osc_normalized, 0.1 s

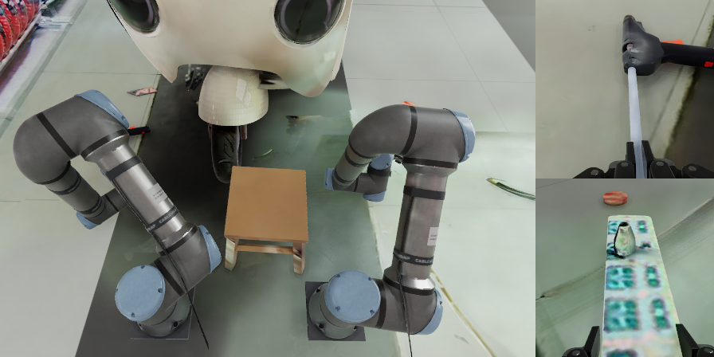R 644 -561 94, 62 -44 -65, -58 -82 0, 67. L 596 567 63, 62 34 -71, 48 -88 0, 10. Camera -155 -35 1100, 54 -1 -84, 1 -100 2

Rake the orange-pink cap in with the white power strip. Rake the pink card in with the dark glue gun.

[0.167, -0.042, 0.014, 0.000, 0.000, -0.035, 0.38, 0.125, 0.034, 0.022, 0.000, 0.000, 0.000, 1.00]
